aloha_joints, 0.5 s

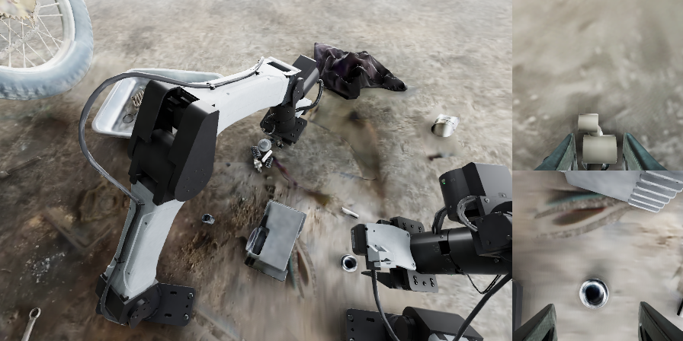R joints -2 56 39 -74 -30 -94, 123 -172 110, 0 50 -87, 100 3 2, 54. L joints -32 138 114 -57 -2 -6, 430 -8 17, 15 -6 -99, -44 -90 -1, 33. Camera 52 -2 562, 44 10 -89, 11 -99 -5
[-0.558, 2.414, 1.988, -0.988, -0.028, -0.101, 0.33, -0.028, 0.984, 0.676, -1.284, -0.525, -1.638, 0.55]

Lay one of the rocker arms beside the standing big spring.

[-0.558, 2.414, 1.988, -0.987, -0.028, -0.098, 0.02, -0.028, 0.984, 0.676, -1.284, -0.525, -1.638, 0.55]
